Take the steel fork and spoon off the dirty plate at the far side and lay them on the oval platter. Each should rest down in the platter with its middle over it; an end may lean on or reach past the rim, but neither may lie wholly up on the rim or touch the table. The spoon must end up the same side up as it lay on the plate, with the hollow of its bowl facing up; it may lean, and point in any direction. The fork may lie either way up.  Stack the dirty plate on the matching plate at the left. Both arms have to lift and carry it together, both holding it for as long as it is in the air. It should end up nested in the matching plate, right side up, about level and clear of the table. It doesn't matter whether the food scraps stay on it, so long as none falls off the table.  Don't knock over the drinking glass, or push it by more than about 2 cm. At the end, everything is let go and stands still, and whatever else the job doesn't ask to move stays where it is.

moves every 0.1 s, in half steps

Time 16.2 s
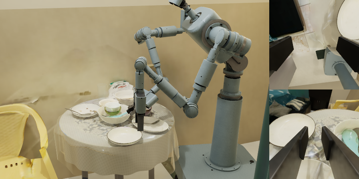C520 R489691671430550449438494578026e517579749 L507674590500600497489502599088e572653595

R410456513518470516500e497400492
R442472515513484510500e500442496
R475486507505494505500e502476498
R494496501
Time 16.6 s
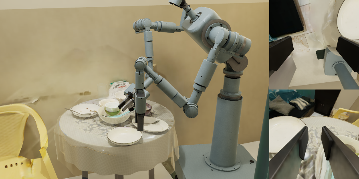C520 R479686672433549445431484570026e517567748 L507674590500600497489502599088e572653595

hold
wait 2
R488502503500504500500e498504504
R450506510498514498500e490512515
R407512519499526494500e481522528
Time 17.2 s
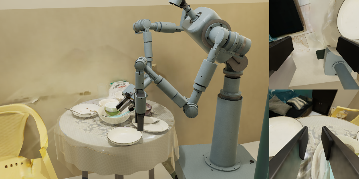C520 R475687673431550447433485573026e516568749 L507674590500600497489502599088e572653595

R367518537497536490500e475532543
R345524554492544485500e472540553
R332528575488550482500e471550561
R334532595484550480500e474554565
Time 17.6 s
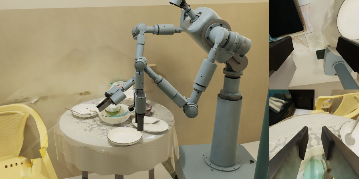C520 R439693687423557471463497593026e510577761 L507674590500600497489502599088e572653595

R338534614481552478500e476556570
R351530621479548477500e482554568
R371526624476542481500e486550565
R394518612477534487500e491542555
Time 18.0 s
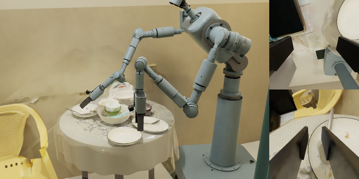C520 R409698712426566486496517599026e506588775 L507674590500600497489502599088e572653595

R421508587483526494500e495532540
R455506555488516497500e499522524
R483504522496506498500e499508510
R497502506
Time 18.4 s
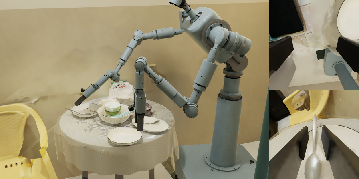C520 R400700722427567489506523597026e506592780 L507674590500600497489502599088e572653595

hold
hold
hold
R498508498
R496518496500498500500
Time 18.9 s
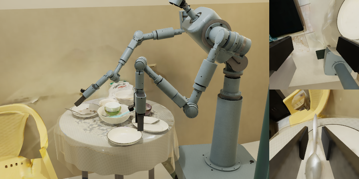C520 R400701721427567488506524597026e506593779 L507674590500600497489502599088e572653595

R497522494
R497524494502498500500
R499524494
R499522494500498500500
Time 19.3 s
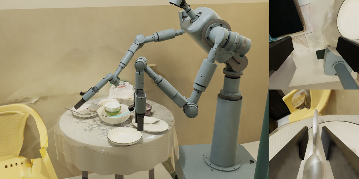C520 R399706720427567488505523597026e509599776 L507674590500600497489502599088e572653595

R497522494
R497524494500498500500
R498522496
R498518496
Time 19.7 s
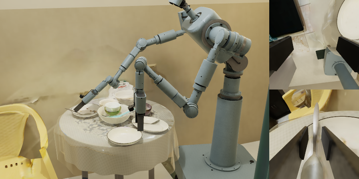C520 R399710719427567487504523597026e512605772 L507674590500600497489502599088e572653595

R496514496
R498512496
R500510498
R500506498
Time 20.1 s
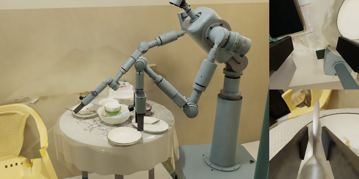C520 R398712719427567487504523597026e515609770 L507674590500600497489502599088e572653595

R500504500502500500474
R500500500502500500474
R500500498500500500491
R500500500498500500493
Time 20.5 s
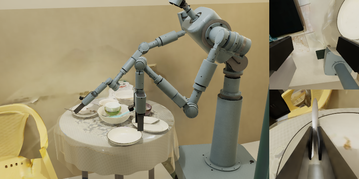C520 R398712718427567487504523597008e516610768 L507674590500600497489502599088e572653595

R500500500500500500493e496492496
R500500502500500500493
R498494500
R500492500
